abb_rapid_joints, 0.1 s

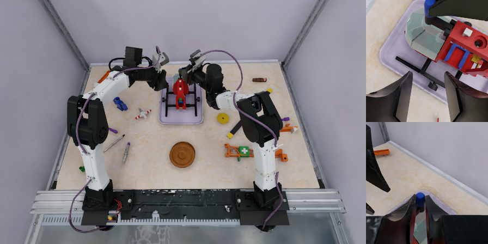R joints 24 124 80 48 -22 1, 540 7 179, 70 72 3, 72 -70 -1, 14. L joints -14 120 99 -22 37 29, 505 89 143, 42 -73 -54, -86 -50 1, 48. Camera -114 -18 855, 49 2 -87, 0 -100 -2
T_ROB_R: MoveAbsJ [24.0,124.5,79.7,47.6,-21.6,0.9], vmax, fine, tool0;
T_ROB_R: g_MoveTo 14.2;
T_ROB_L: MoveAbsJ [-14.0,119.7,99.1,-22.2,36.8,29.4], vmax, fine, tool0;
T_ROB_L: g_MoveTo 48.0;

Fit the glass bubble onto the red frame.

T_ROB_R: MoveAbsJ [24.4,124.8,78.0,49.1,-20.2,0.4], vmax, fine, tool0;
T_ROB_R: g_MoveTo 0.0;
T_ROB_L: g_MoveTo 48.1;
